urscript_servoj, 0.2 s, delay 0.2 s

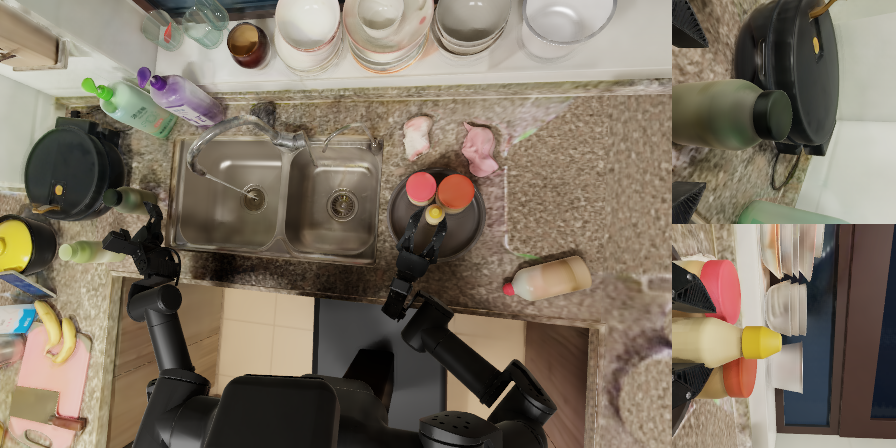R joints 3 -34 54 -104 -12 -19 -76, 400 -195 105, 95 -32 2, -32 -95 0, 44. L joints 23 25 33 -108 46 22 30, 364 681 103, 62 71 -34, 75 -66 0, 108. Camera 319 -170 1019, 5 24 -97, 7 -97 -23
servoj([0.0596, -0.6000, 0.9471, -1.8208, -0.2116, -0.3336, -1.3221]) # right
rq_move(151) # right
servoj([0.4069, 0.4425, 0.5776, -1.8792, 0.7954, 0.3766, 0.5311]) # left
rq_move(0) # left

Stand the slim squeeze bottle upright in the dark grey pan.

servoj([0.0629, -0.5997, 0.9459, -1.8251, -0.2193, -0.3332, -1.3229]) # right
rq_move(121) # right
servoj([0.3241, 0.4824, 0.5517, -1.7532, 0.7772, 0.3551, 0.4897]) # left
rq_move(1) # left
